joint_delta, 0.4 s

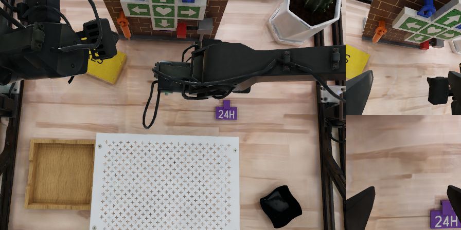R joints -3 114 91 -67 18 88, 72 -86 106, 32 -1 -95, -1 -100 1, 74. L joints 0 85 89 -70 -31 -91, 80 130 288, 50 -40 -77, 0 -89 46, 75. Camera -116 -12 742, 14 0 -99, 3 -100 0

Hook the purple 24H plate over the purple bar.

R383427291582149368501 L500500500500500500501
